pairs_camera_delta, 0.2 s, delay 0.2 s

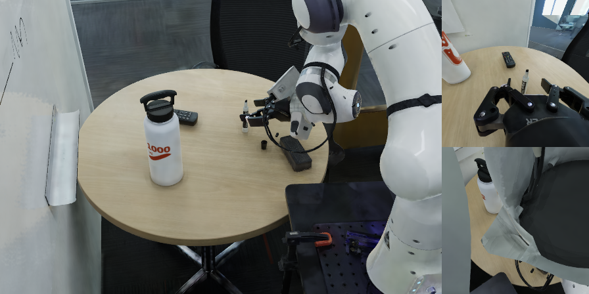R 81 -109 1511, -77 -1 64, 53 -57 63, 80. Camera 1010, -1 -75 -67

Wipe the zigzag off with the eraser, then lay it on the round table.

position x=+8 y=-2 z=-11 rotation rx=-0.3 ry=-0.1 rz=-0.2 grip=+1
